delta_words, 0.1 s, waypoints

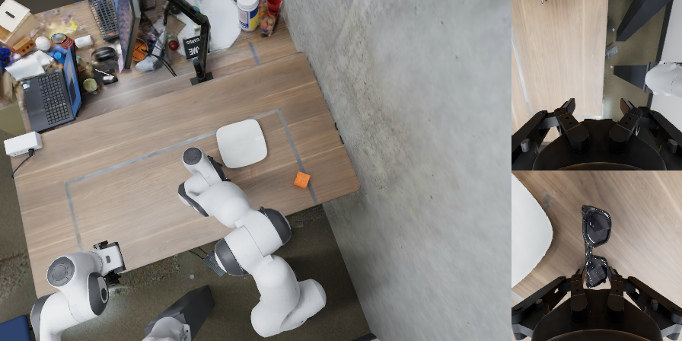R -219 1455 290, 1 100 0, -43 0 -90, 42. L -481 1175 -75, -1 100 1, 36 1 -93, 85. Camera 1477, 0 98 21, 100 0 0

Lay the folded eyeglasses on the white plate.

R up 30 away 10 tipaway 0 close 40
